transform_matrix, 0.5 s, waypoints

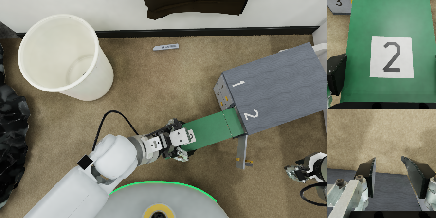R 273 -328 189, -1 0 -100, -42 91 0, 40. L 352 -35 148, 23 -61 -76, -94 -35 0, 88. Camera 306 1 860, 19 8 -98, 3 -100 -7
right matrix: -0.907 -0.420 -0.005 0.273 -0.420 0.907 0.001 -0.328 0.004 0.003 -1.000 0.189; gripper: 0.040
left matrix: 0.265 -0.937 0.227 0.352 -0.713 -0.348 -0.609 -0.035 0.649 -0.001 -0.761 0.148; gripper: 0.088

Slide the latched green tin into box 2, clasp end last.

right matrix: -0.907 -0.420 -0.006 0.273 -0.420 0.907 0.000 -0.328 0.005 0.003 -1.000 0.189; gripper: 0.039
left matrix: 0.265 -0.936 0.230 0.385 -0.713 -0.351 -0.607 -0.117 0.649 -0.003 -0.761 0.144; gripper: 0.076
